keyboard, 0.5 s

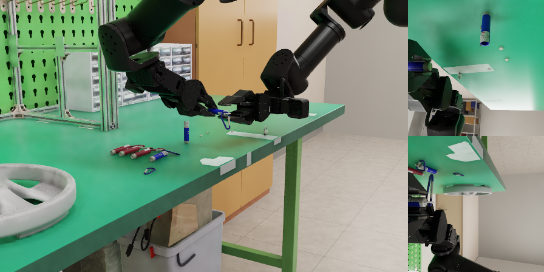R 52 198 1180, -68 0 -74, 0 -100 1, 26. L 14 199 1194, 60 47 64, 32 -88 35, 13. Camera 297, 0 22 98, 100 0 0

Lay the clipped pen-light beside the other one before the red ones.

R> d26 f1 w30 L> a26 r2 s29 k5 q7 l1 x2
